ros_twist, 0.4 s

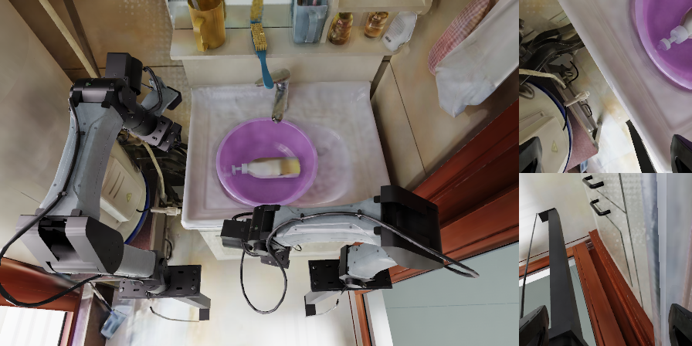R 82 -76 60, 23 -22 -95, 93 -24 28, 76. L 311 212 225, 32 -14 -94, -51 -86 -4, 82. Camera -124 -14 847, 46 -1 -89, -4 -100 -1

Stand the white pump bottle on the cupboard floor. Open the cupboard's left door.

right_twist: {linear: {x: -0.031, y: 0.013, z: -0.121}, angular: {x: -0.26, y: 0.05, z: 0.64}}
right_gripper: {position: 0.070}
left_twist: {linear: {x: 0.023, y: -0.066, z: -0.063}, angular: {x: 0.06, y: 0.06, z: -0.40}}
left_gripper: {position: 0.078}
